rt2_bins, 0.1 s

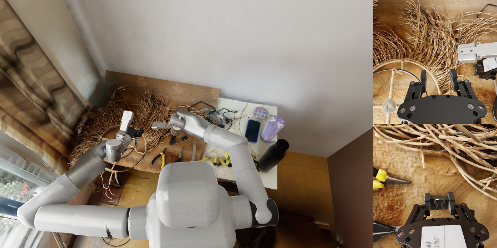R 490 70 29, 7 20 -98, 95 -32 0, 28. L 470 239 238, 76 -21 -62, -27 -96 0, 39. Camera -94 18 1224, 50 -3 -86, -7 -100 0

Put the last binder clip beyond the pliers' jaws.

0 129 129 126 128 128 126 255 128 128 128 128 128 128 110
